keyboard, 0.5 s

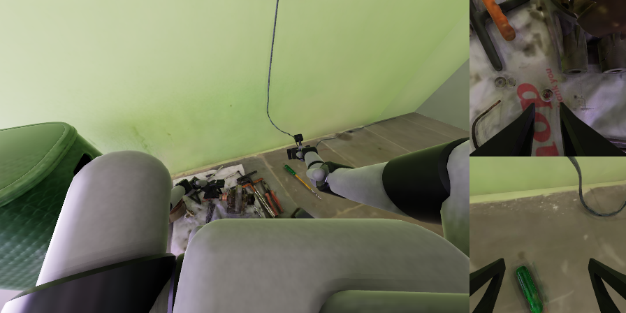R 401 596 627, 13 67 73, 98 -22 3, 89. L -88 717 384, 63 77 -4, -5 -1 -100, 25. Base. Camera 750, 0 71 70, 100 0 0

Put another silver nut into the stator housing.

L> d11 f9 l1
